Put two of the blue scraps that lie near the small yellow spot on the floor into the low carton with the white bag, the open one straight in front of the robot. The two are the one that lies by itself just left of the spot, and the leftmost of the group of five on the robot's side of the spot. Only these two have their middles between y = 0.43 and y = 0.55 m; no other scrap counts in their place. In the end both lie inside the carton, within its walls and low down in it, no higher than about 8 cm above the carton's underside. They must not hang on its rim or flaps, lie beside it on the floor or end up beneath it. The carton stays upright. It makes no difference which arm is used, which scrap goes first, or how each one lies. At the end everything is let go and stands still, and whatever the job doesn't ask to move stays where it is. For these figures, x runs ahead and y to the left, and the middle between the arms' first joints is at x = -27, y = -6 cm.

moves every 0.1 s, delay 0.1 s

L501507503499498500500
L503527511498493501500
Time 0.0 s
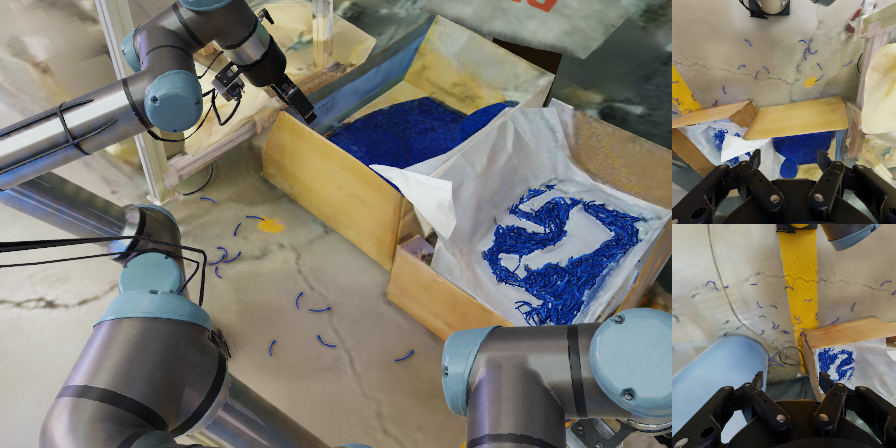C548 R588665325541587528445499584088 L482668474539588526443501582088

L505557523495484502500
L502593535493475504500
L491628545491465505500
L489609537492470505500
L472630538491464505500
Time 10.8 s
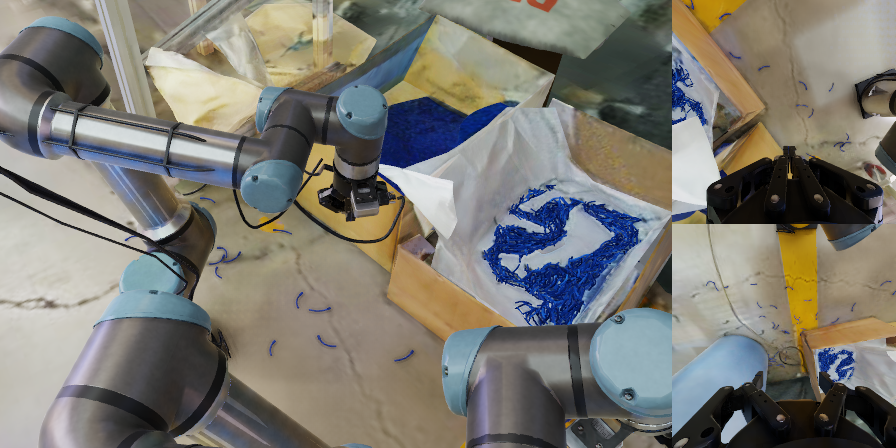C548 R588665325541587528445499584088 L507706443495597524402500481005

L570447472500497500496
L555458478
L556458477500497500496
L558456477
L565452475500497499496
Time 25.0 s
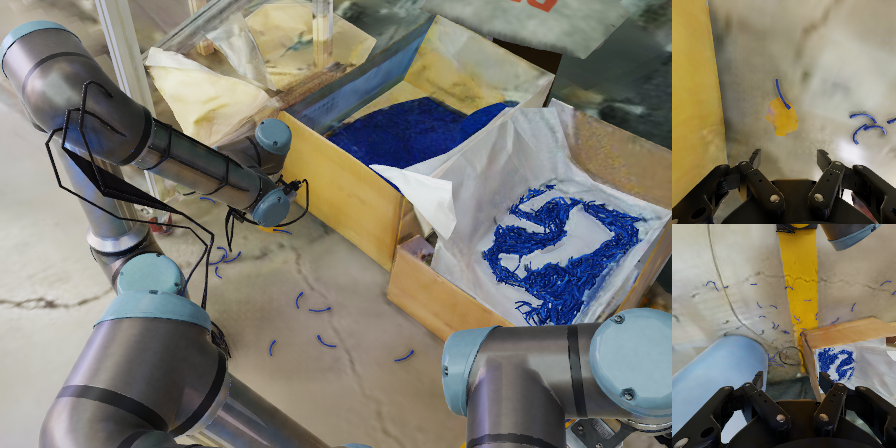C548 R588665325541587528445499584088 L446766502473594522436500423088

L510497492501532500500
L510497492501533500500
L509498493501533500500
L509498493501533500500
L509499493501533500500
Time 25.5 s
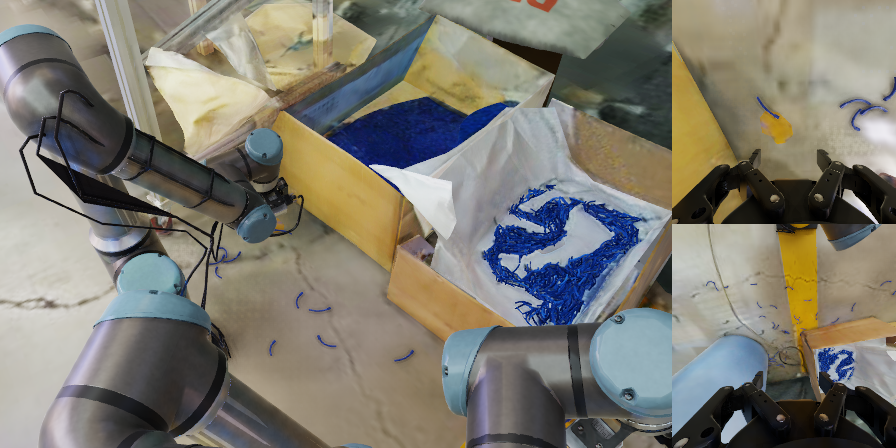C548 R588665325541587528445499584088 L449765499482594531414501449088

L509499493501533500500
L509499492501533500500
L509499492501532500500
L509499492501532500500
L510499492501532500500
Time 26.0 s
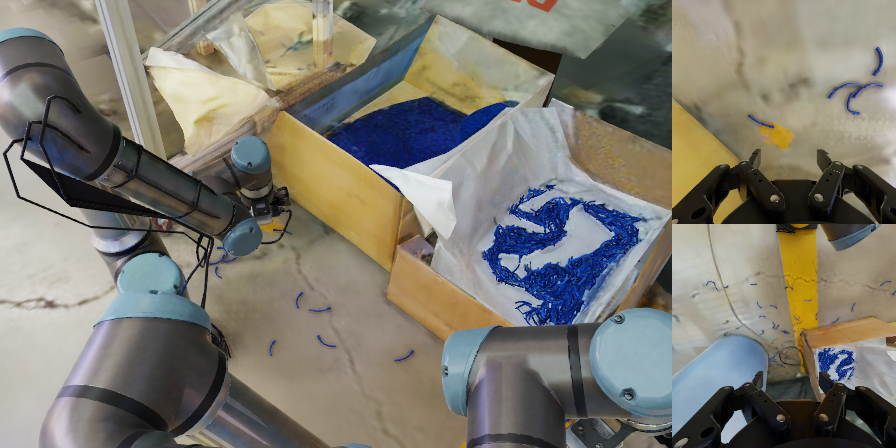C548 R588665325541587528445499584088 L451765497494593536402501481088

L510500492501533500500
L510500492501533499500
L509500492501533499500
L509500492501533499500
L508501492501532500500
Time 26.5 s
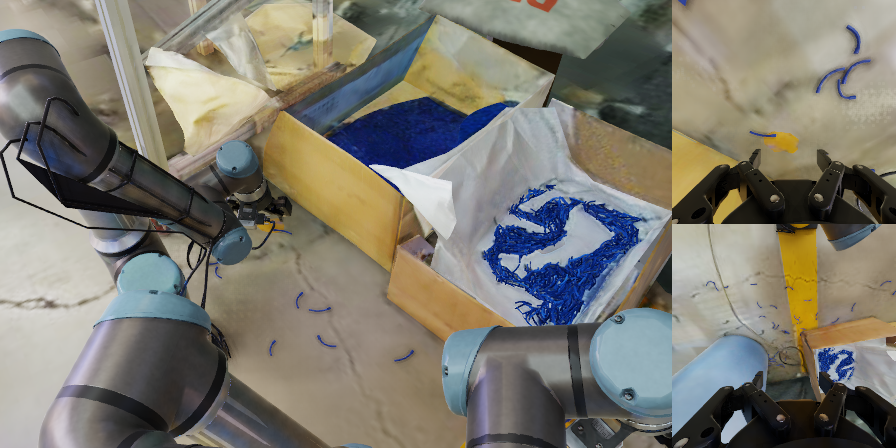C548 R588665325541587528445499584088 L454765495507593536401501515088

L508501492501531500500
L507501494501525500500
L506501494501523500500
L506501495501520500500
L506501495501519500500
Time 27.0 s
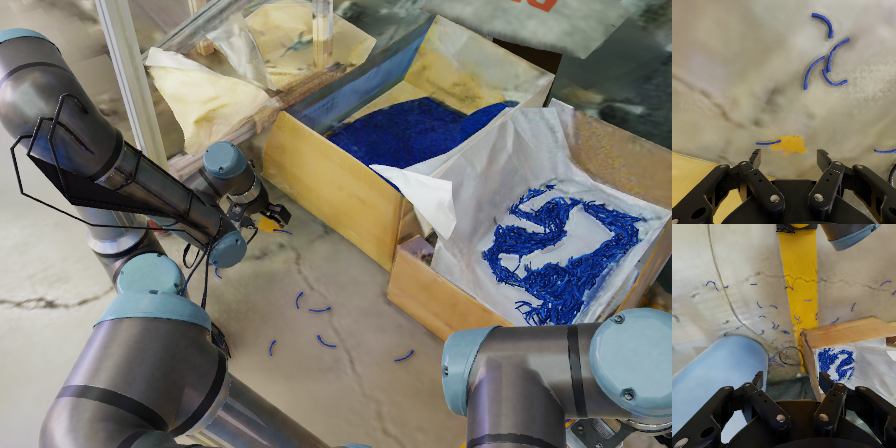C548 R588665325541587528445499584088 L457765493517593534410501543088

L505501495501516500500
L504501495501514500500
L504501496500513500500
L503502496500512500500
L503502496500512500500
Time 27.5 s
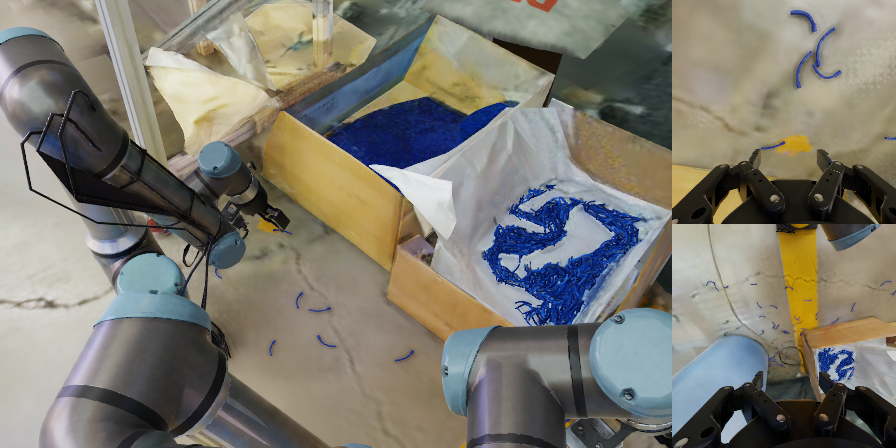C548 R588665325541587528445499584088 L458765492523592531419500559088

L504501497500511500500
L504501497500510500500
L503501497500509500500
L504500497500509500500
L504500497501509500500
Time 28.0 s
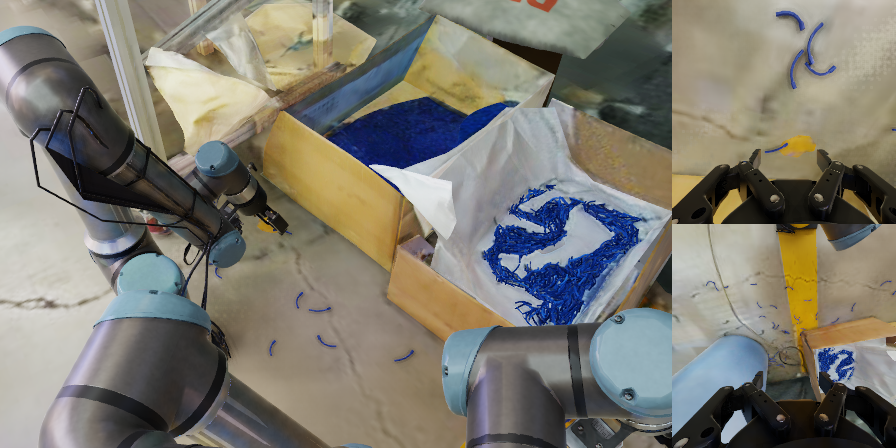C548 R588665325541587528445499584088 L459766491526592529425500567088

L504500497501509500500
L504501497501509500500
L503501497500509500500
L503501497500509500500
L503501497500508500500
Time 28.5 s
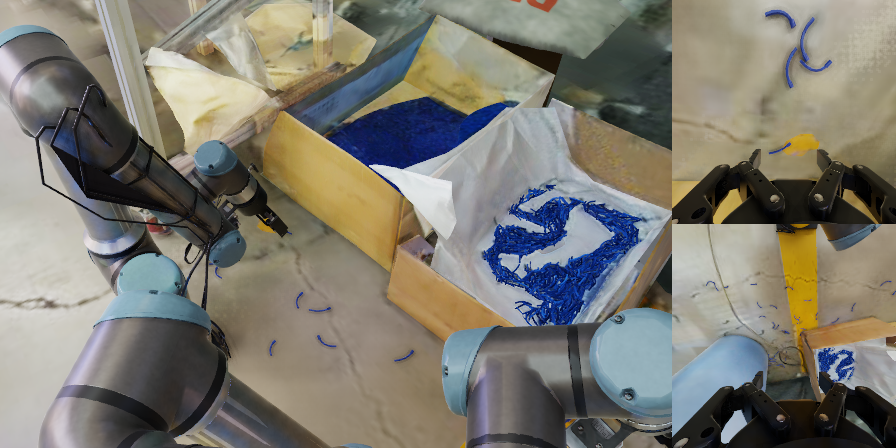C548 R588665325541587528445499584088 L460766490528592527432500573088

L503500498500505499500
L502500499500503499500
hold
hold
hold
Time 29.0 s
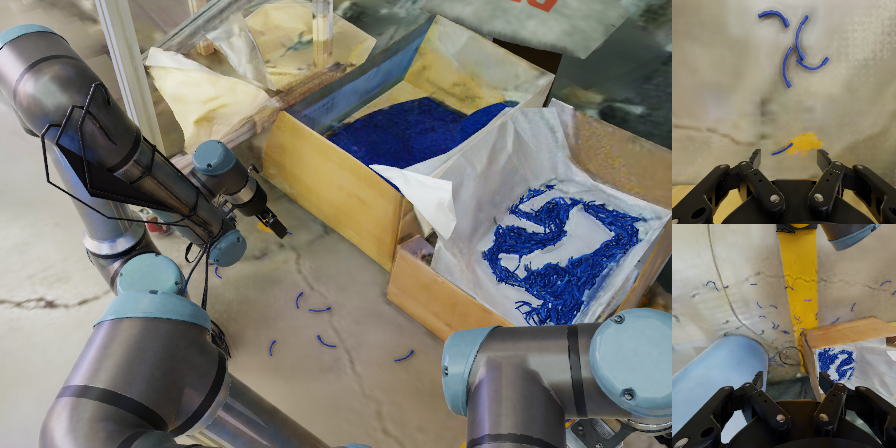C548 R588665325541587528445499584088 L461766490530592525436500577088

hold
hold
L500501500500500500460
L500502501500500500460
L501503501500500500460
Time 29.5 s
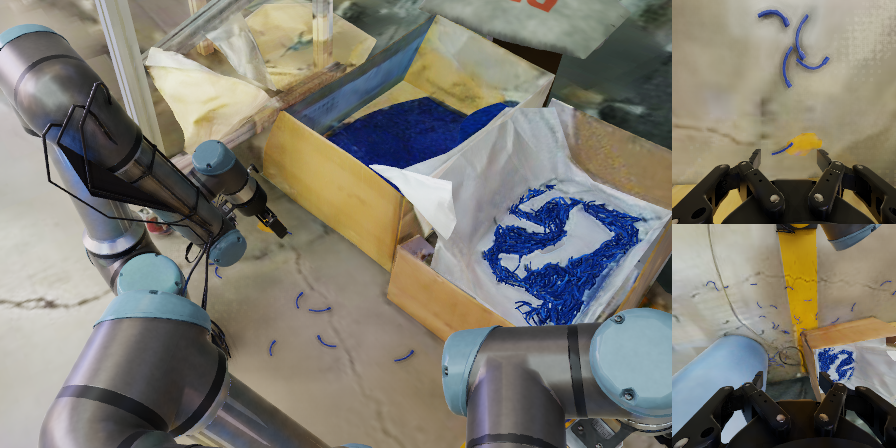C548 R588665325541587528445499584088 L461766490530592525436500577088

L502505502
L503506502500500501460
L504508503500500501464
L504508504500500500478
L505508504500500500479
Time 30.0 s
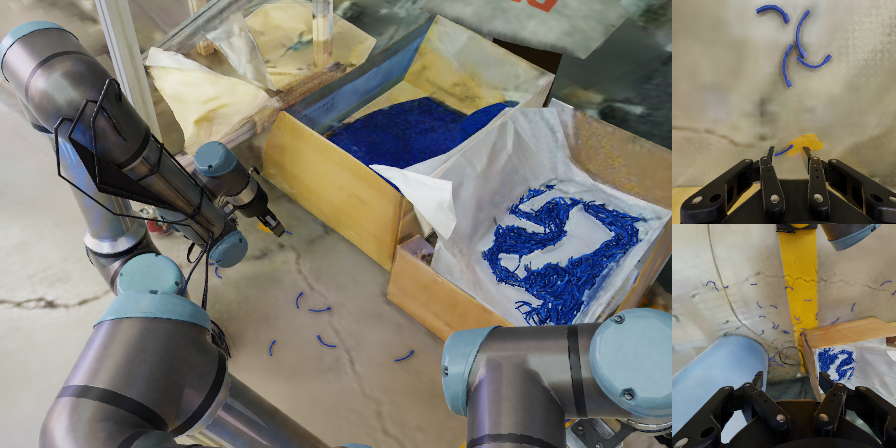C548 R588665325541587528445499584088 L461768490530592525436500577039

L504507504500500500487
L504506503
L503504502
L502503502
L503501499
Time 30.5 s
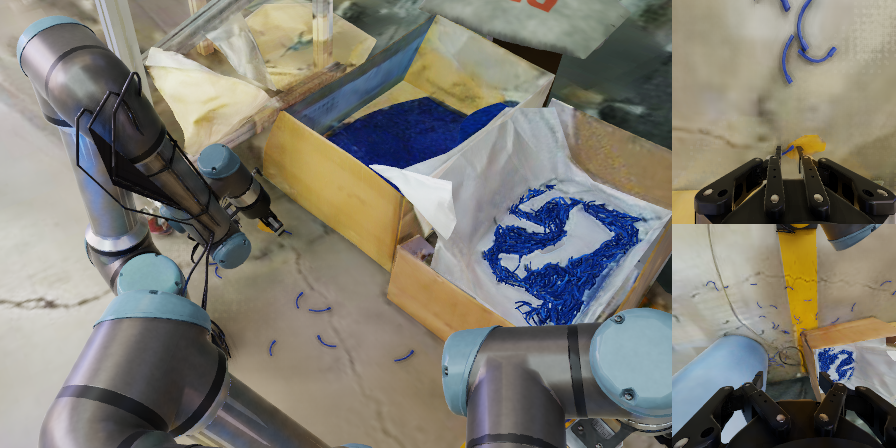C548 R588665325541587528445499584088 L462770491530592525436500577026

L505500496
L507500494
L507500492
L508500491
L508499491
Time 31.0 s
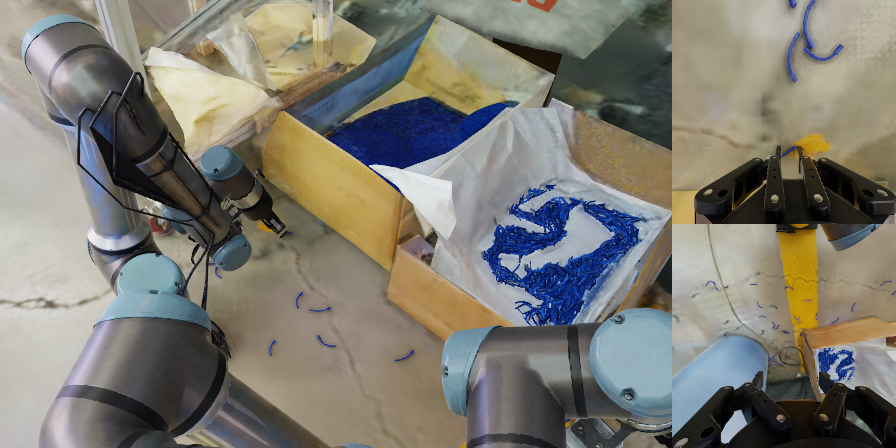C548 R588665325541587528445499584088 L464770490530592525436500577026

L506499493500500500474
L504499495500500500474
L502500497500500500474
hold
L500500499500500500486
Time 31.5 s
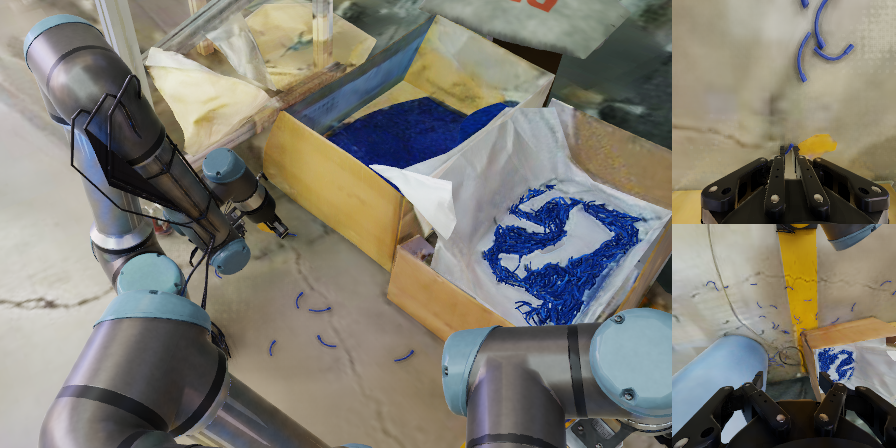C548 R588665325541587528445499584088 L465770488530592525436500577004

hold
hold
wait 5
L500496500
L500491500
L503482495
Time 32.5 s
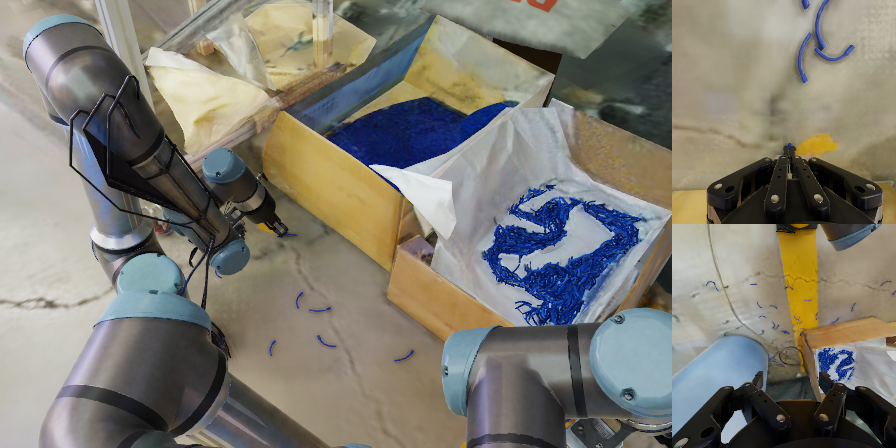C548 R588665325541587528445499584088 L465770487530592524436500577004

L507473490
L514459481501499500497
L520448474501497500497
L527438468500494500497
L532432464500491500497
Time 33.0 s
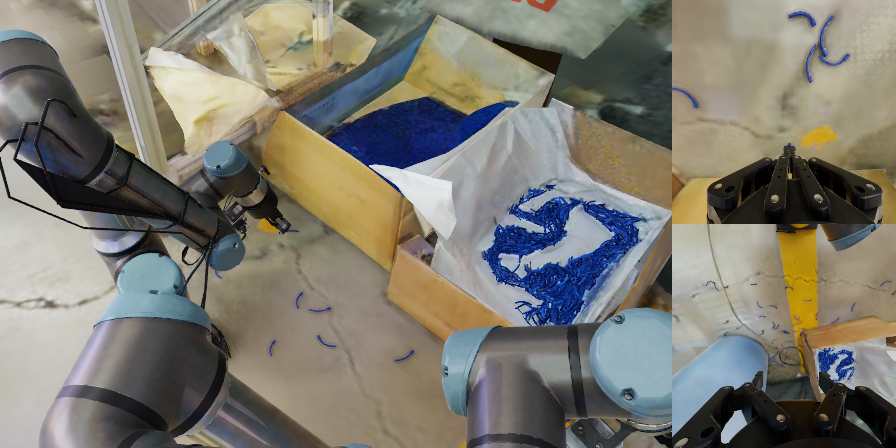C548 R588665325541587528445499584088 L468761483530592525436500577004

L537429462500488500497
L540427460500486500497
L531444470500488500497
L534444470500487500497
L537444469500486500497
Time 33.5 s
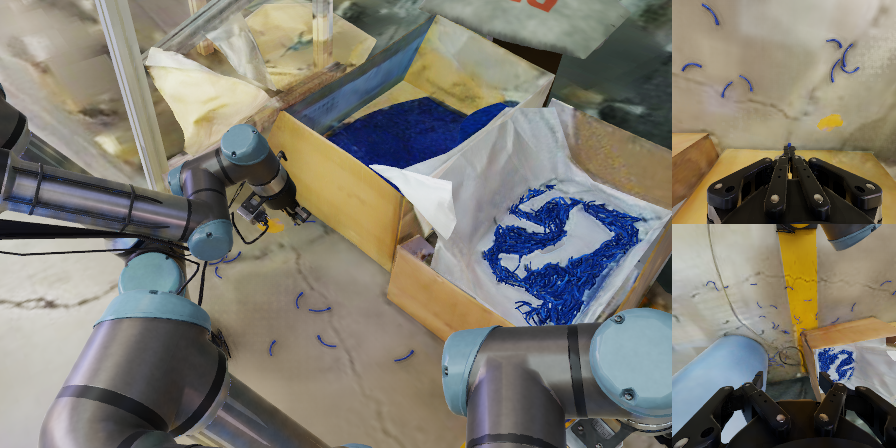C548 R588665325541587528445499584088 L479740471525593527426500568004

L543440467499484500497
L548436464499483500497
L552434463499482500497
L541449472500486500497
L542449471500485500497
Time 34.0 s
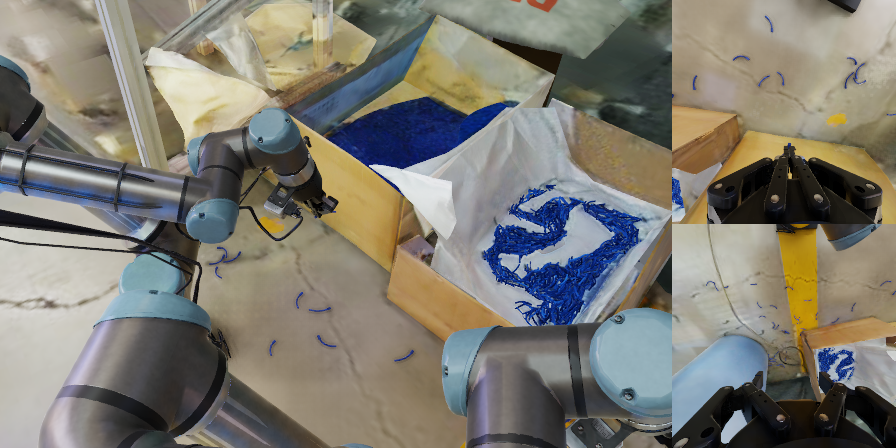C548 R588665325541587528445499584088 L491724462521593530417501556004

L545449471500485500497
L550445468499483500497
L556441466499482500497
L559440465499481500497
L546453473499485500497
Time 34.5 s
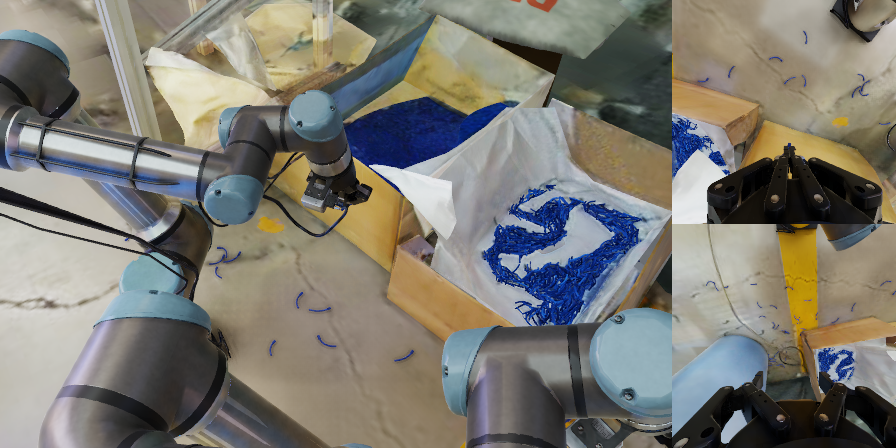C548 R588665325541587528445499584088 L505708453515594532409500541004

L547453473499485500497
L549453472499485500497
L554448469499484500497
L559445467499483500497
L562443465499483500497
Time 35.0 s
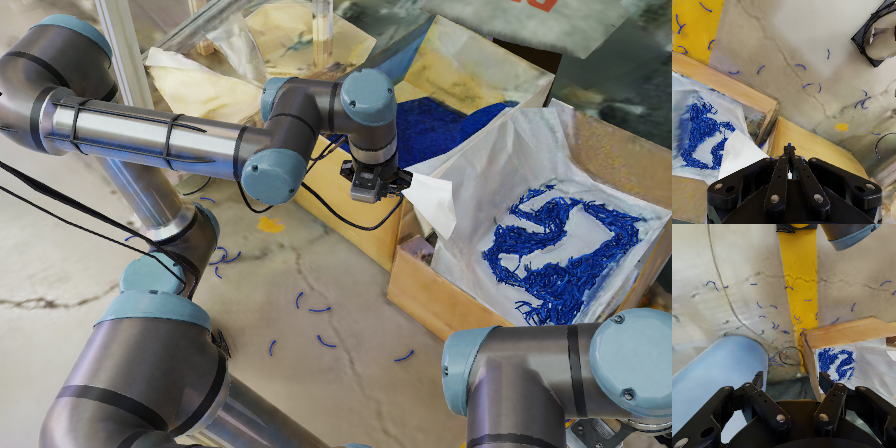C548 R588665325541587528445499584088 L520694445509594533403500526004

L549456473500487500497
L550456473500488500497
L549457473500489500497
L553455472499489500497
L542464478499491500497
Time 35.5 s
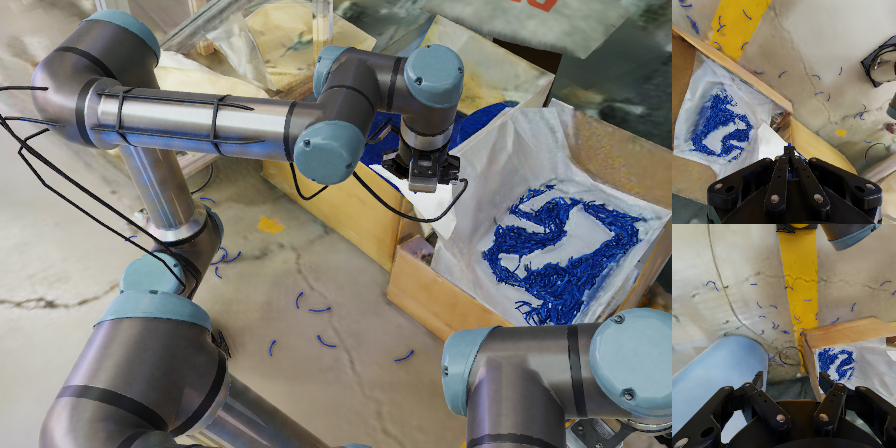C548 R588665325541587528445499584088 L537678435503594534401500510004

L529475484499494500497
L517486491500497500497
L509493495
L505497498
L503498499
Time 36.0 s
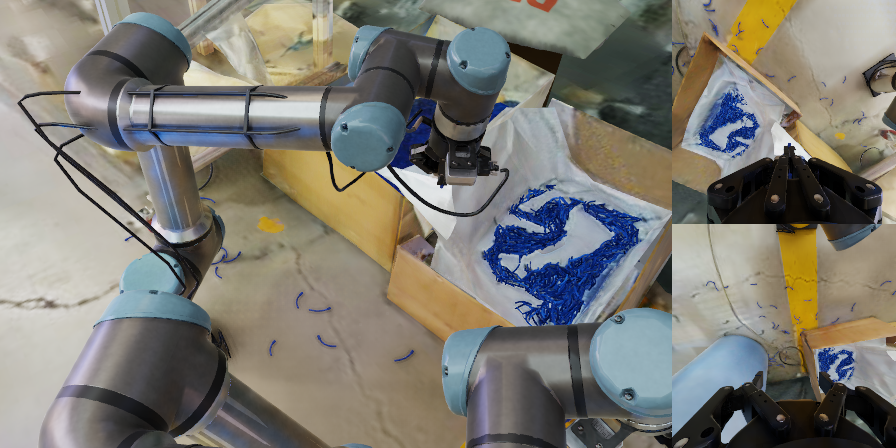C548 R588665325541587528445499584088 L544672431502594533400500505003

L502499500
hold
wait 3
L505503500499499500497
L518511500499498500497
L539524502498496500497
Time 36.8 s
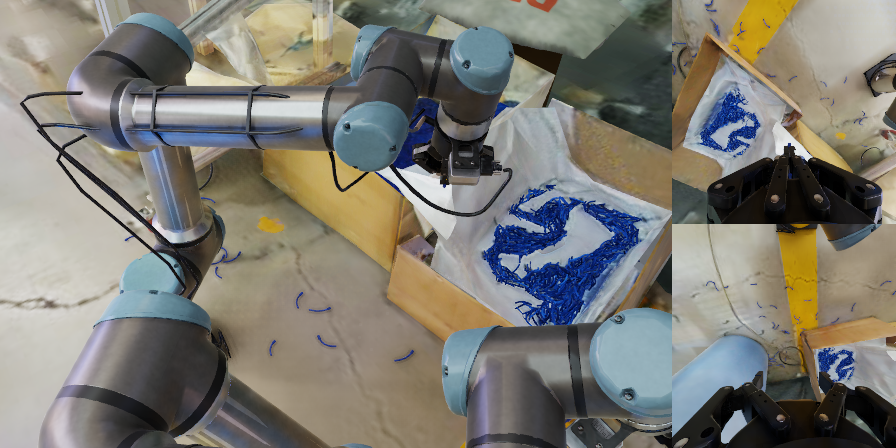C548 R588665325541587528445499584088 L545672431502594533400500505003

L563541505498494500497
L586562510497491500497
L605584517497489500497
L586571515497491500497
L593588523497490500497
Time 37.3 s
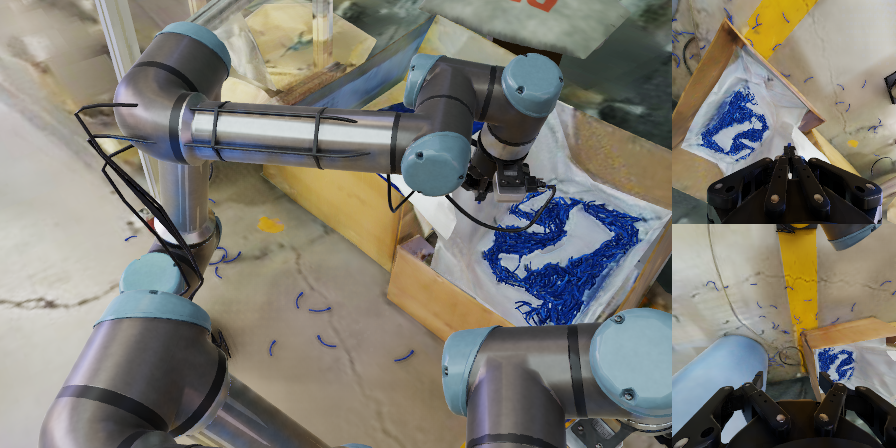C548 R588665325541587528445499584088 L568688434499595531400500497003

L596606531496489500497
L576588527497491500497
L580607535497490500497
L557581528498493500497
L561600536497492500497
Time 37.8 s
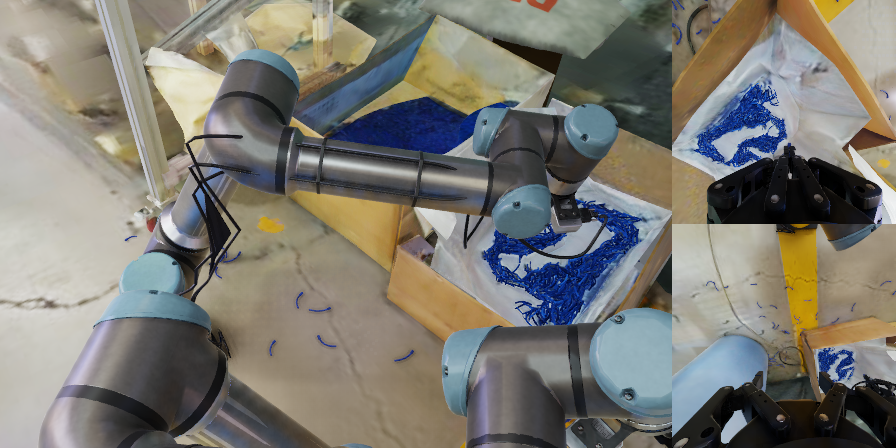C548 R588665325541587528445499584088 L591713441497596528401500489003

L561616543497491499497
L548596536497492499497
L546606540497492499497
L539604540497492500497
L533600538498492500497
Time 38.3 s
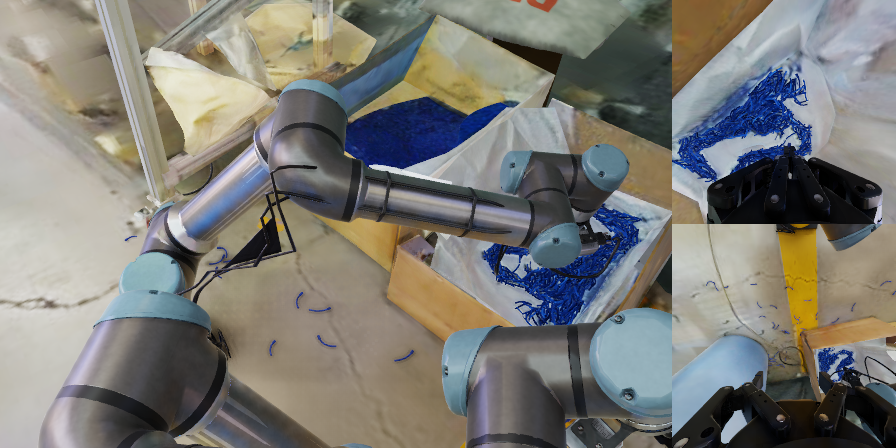C548 R588665325541587528445499584088 L608745453495597525402500480003

L525582532498494500497
L516557522499496500497
L509535514
L504519507
L502509504
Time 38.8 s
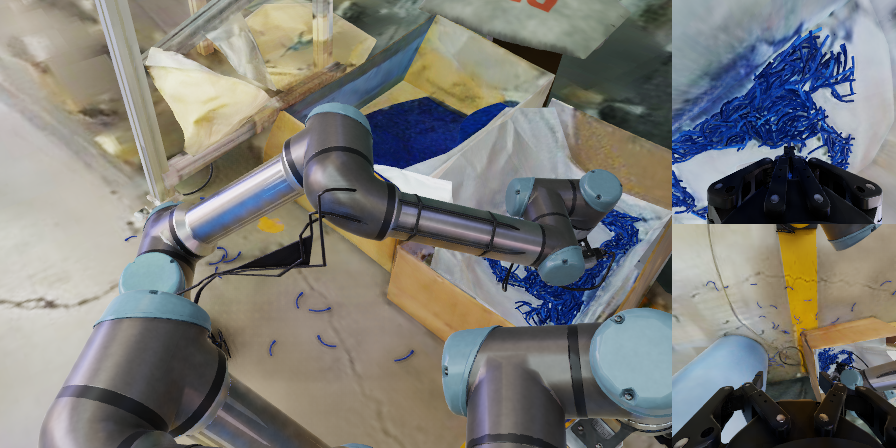C548 R588665325541587528445499584088 L614764460494597524403500475003

L501505502
L500502501
hold
hold
hold
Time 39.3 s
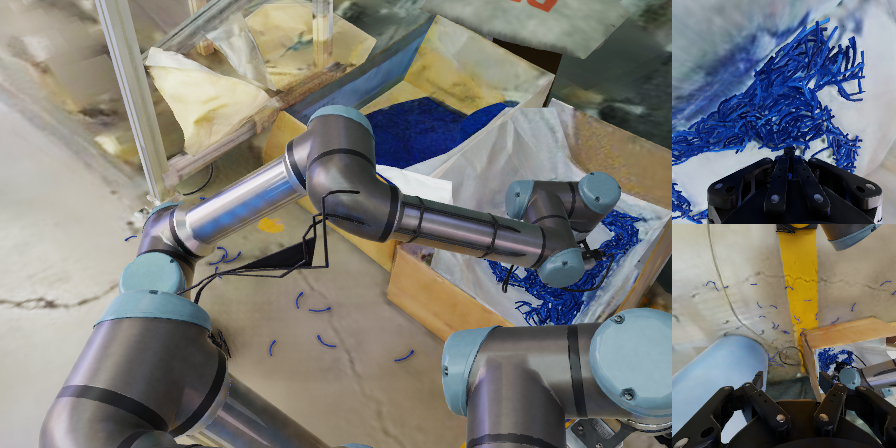C548 R588665325541587528445499584088 L615766461494597524403500475003

hold
hold
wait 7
L501501500500500500523
L500501500500500500523
L500501500500500500523
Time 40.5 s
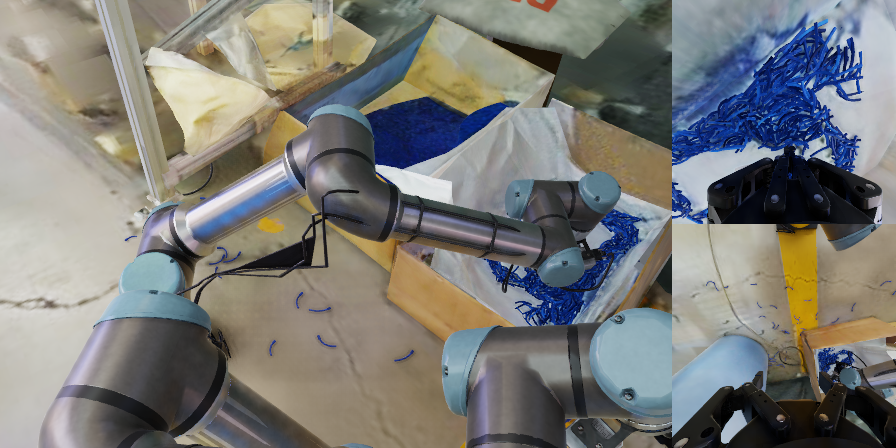C548 R588665325541587528445499584088 L614766461494597524403500475003

L500501500500500500523
L498490498500500500513
L496479496
L491461491500500500507
L486446487500500500507
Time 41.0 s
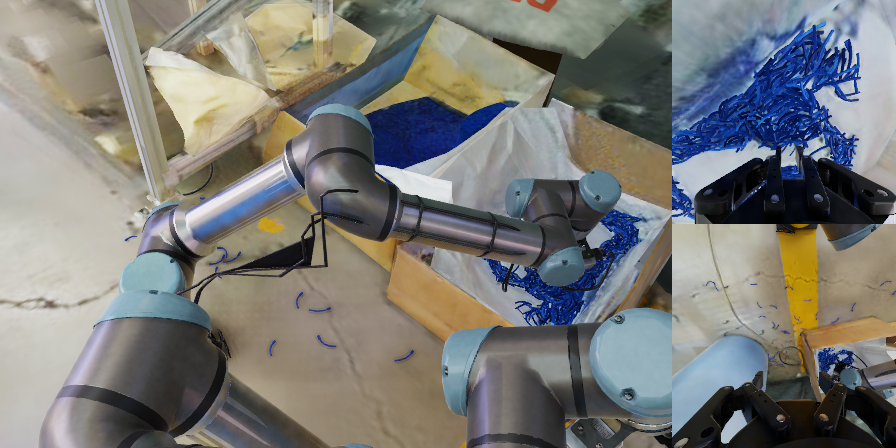C548 R588665325541587528445499584088 L614764461494597524403500475026

L480435481500499500526
L476427476500499500526
L472424472500499500540
L470422469500500500539
L468423466500500500540
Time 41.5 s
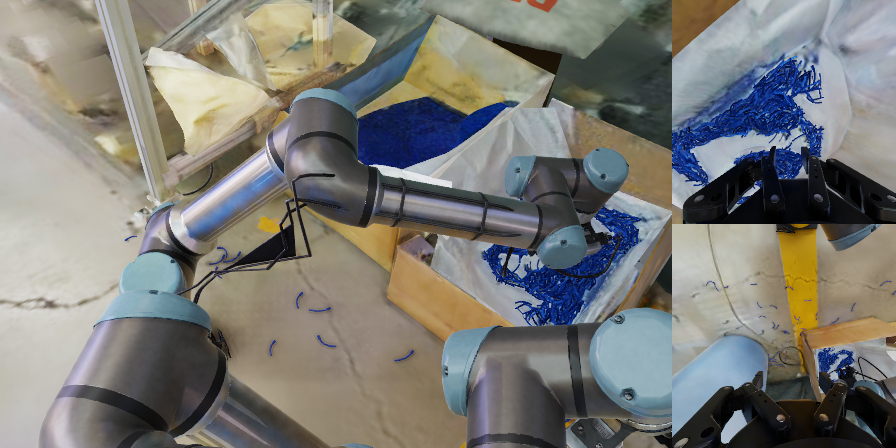C548 R588665325541587528445499584088 L608743454493597524403500474052

L466423465500500500536
L466427464500500500525
L467430465500500500516
L475448473500500500507
L482465482
